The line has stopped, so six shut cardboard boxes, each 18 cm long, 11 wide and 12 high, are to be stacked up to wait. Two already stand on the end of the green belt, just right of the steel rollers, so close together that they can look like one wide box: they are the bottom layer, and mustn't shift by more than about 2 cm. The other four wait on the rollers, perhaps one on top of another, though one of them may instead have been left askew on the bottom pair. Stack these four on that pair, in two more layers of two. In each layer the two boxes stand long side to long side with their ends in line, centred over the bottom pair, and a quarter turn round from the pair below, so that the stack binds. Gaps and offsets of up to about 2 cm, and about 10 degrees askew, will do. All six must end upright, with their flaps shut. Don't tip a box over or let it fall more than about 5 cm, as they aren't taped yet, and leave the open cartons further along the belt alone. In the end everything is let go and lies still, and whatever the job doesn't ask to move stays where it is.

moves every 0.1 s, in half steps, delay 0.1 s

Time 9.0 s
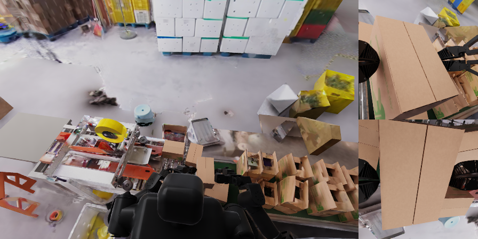C551 R568769349464578551510449585000e614730235 L534770353573558536490561421000e420756287

R579532486498516500500e471500454 L635518491502520501500
R575554488500514502500 L634540491502520501500
R559582490500510502500 L618568485502518500500
R543598492500508502500 L607584481500518498500
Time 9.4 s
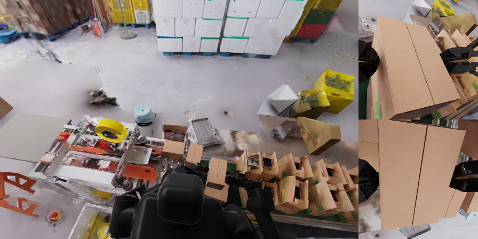C551 R589778347474579555522449583000e610730227 L556779356573561531481562424000e437758297

R515610492 L578598475498514499500e542494521
R495612497501500504500 L562596475499512496500e531494519
R480596501501496506500 L544580475501510496500
R470578503502494508500 L537562473499508494500
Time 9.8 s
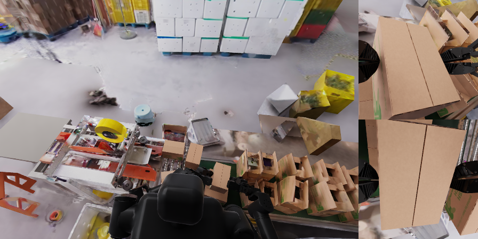C551 R598801346479580556526449582000e608732227 L565802357573562528477561424000e444757301

R468548505501494506500 L534532471498508492500
R468526505503494503500 L534512471498508492500
R469512509505494505500 L535496473500506492500e510494516
R469510507503494505500 L537494473498506492500e508492519
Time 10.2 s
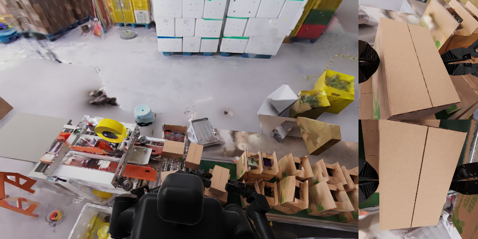C551 R598812345479580555526450583000e607734230 L566813357573562528477561424000e446757301

R465504508504494507500 L533492474501508494500
R465502508506494507500 L533490474501508494500
R475502506503496505500 L527490477499508494500
R482502504501496504500 L518494481499506496500
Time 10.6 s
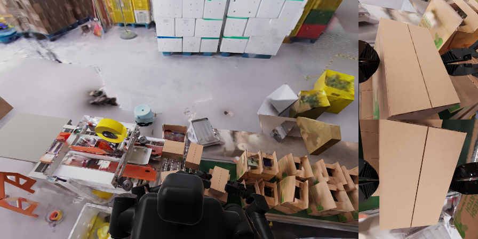C551 R597816345478580555527450583000e607735231 L565816357573563528476561424000e446756303

R493498504502498501500 L510494489499502496500
R500498502502500500500 L501496498500500498500e493494514
R508494498 L494494499e486492518
R518492496 L486490503
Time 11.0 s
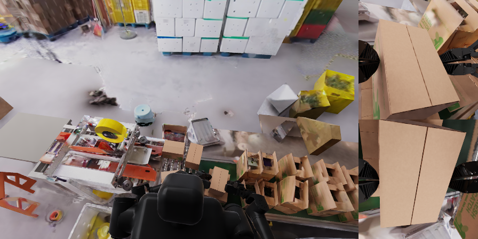C551 R598816345478580556527450582000e607736231 L565817356573562527476561424000e445756304

R516492496 L480490509
R507494496 L478490509
R497462497498502499500 L462452515
R494426499 L445418519
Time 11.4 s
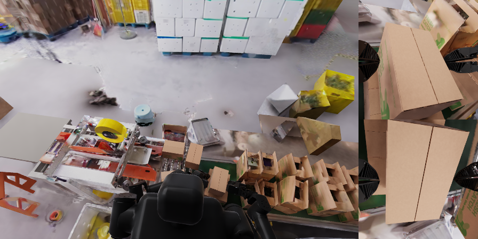C551 R600814344479580555527450583000e608734230 L560815357573563526476560424000e439755305

R476422510493500496500 L425386530
R464440513484502492500 L413374533
R432462526474504488500 L406390537e407460516
R413480533465504484500 L406414537
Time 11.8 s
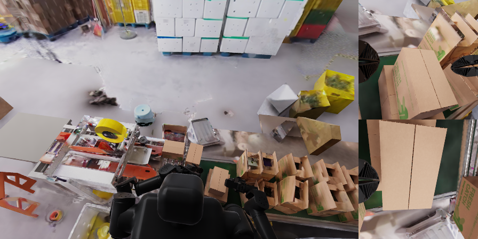C551 R596803345485587546528459587000e609734233 L544795362573563526476560424000e423750307

R392488538461502484500 L402454535
R391490542461504482500e479556684 L405474535
R392494540461504482500e458544687 L416492528
R399498540463504484500 L430496525
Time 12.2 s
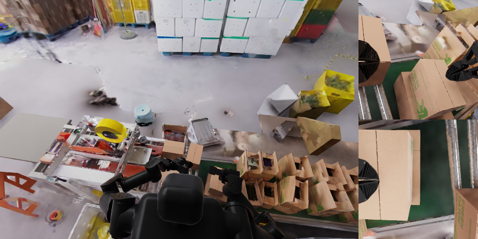C551 R577801350499598518529483594000e609743262 L525786369573562527476561424000e408742307

R426516534472502486500 L453498517
R451532528480500486500e482458634 L466500514
R478568513488500491500 L486500503
R492594510497500495500 L494500501
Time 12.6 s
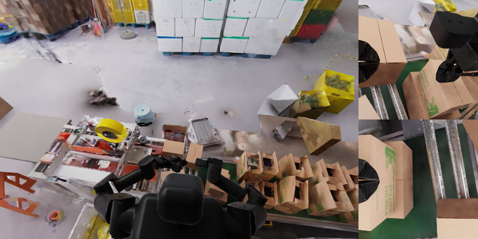C551 R563806356507600499531499595000e602742291 L516786372573562527476561424000e402739305

R501606494
R500600490
R502572491e480516492
R503546493e490506500
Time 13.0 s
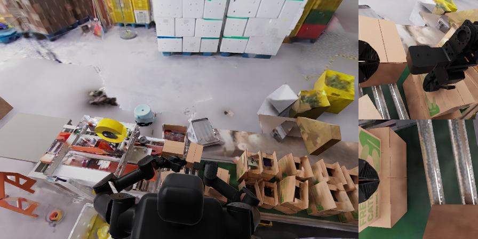C551 R562825356508600498531499595000e596747291 L516786372573562527476561424000e401739305

R512522497
R519512493
R528510489498502499500
R530510487
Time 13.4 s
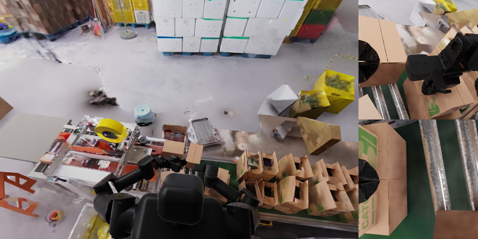C551 R564830356508600498531499595000e596747290 L516786372573562527476561424000e401739305

R536510485
R545508483
R545506483
R547506483
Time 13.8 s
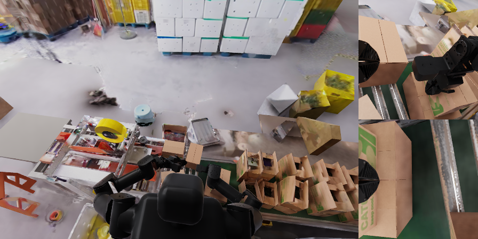C551 R569831354508600497531500595000e598746287 L516786372574562527476561424000e401739305

R549506482
R551504482
R545504483
R542504486
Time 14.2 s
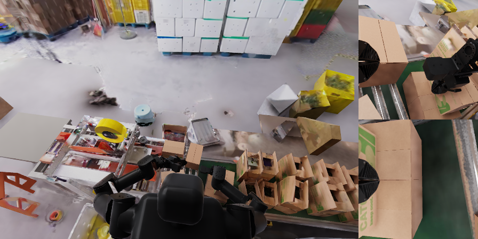C551 R576831351508600497531500595000e603745283 L516786372574562527476561424000e401739305

R536504487
R532502488
R522502491
R515502494
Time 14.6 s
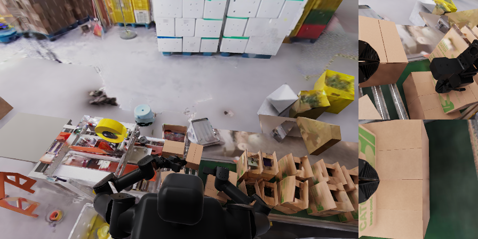C551 R581832350508600497531500595000e605744281 L516786372574562527476561424000e401739305

R498498499
R484494504500500500500
R486496503
R493498504
